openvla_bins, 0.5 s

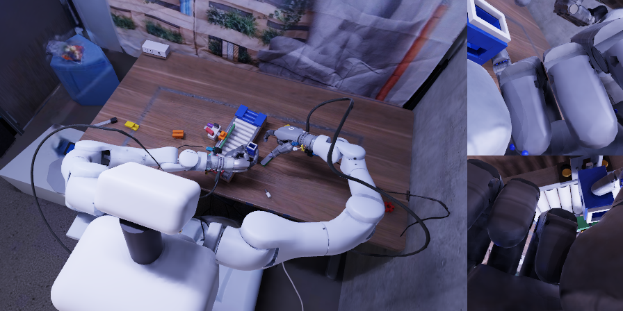R 149 -31 1274, -40 50 77, 23 87 -44, 59, tips -57 -129 242, -53 -200 242, -19 -136 143, 4 -133 146, 21 -137 140. L 75 -30 1311, 52 -78 34, 85 44 -29, 33, tips -82 145 216, -83 190 217, -35 142 113, -14 142 110, 7 145 107. Camera 1221, 0 -51 -86

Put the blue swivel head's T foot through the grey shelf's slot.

125 137 130 111 122 145 177 127 130 128 127 125 128 128 128 128 128 128 128 128 128 128 128 128 128 128 128 128 0 128 128 128 128 128 128 128 128 128 128 128 128 128 128 128
